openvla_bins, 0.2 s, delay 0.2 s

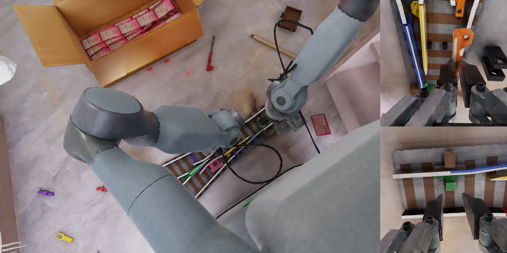R 278 -13 1052, -1 25 97, -80 58 -15, 24. L 145 33 1017, 21 9 97, -65 -74 21, 6. Camera 1089, 0 -25 -97

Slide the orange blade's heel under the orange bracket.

128 128 128 128 128 128 61 130 128 135 128 128 130 0
